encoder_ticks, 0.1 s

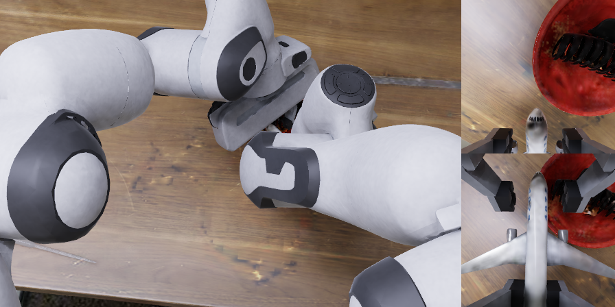R joints 33 21 -11 -130 18 158 6, 520 -52 119, 10 9 -99, 71 -71 0, 16. L joints 14 43 -37 -101 2 125 -19, 573 0 125, -29 -30 -91, 71 -70 0, 40. Camera 3 25 1135, 46 4 -89, 9 -100 0
2429,2289,1918,564,2256,3841,2121,16,2210,2534,1626,899,2076,3475,1828,40

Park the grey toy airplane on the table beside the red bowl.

2429,2289,1918,564,2256,3841,2121,7,2226,2518,1625,914,2069,3439,1843,42
